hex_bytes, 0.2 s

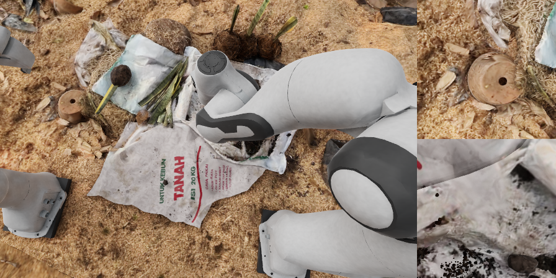R 19 775 323, 3 100 2, -48 0 88, 50. L -551 607 372, 0 100 -3, 99 0 -13, 78. Camera 923, 0 96 26, 100 0 0

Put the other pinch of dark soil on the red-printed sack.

77585681380C8147B5575800800800800800800000
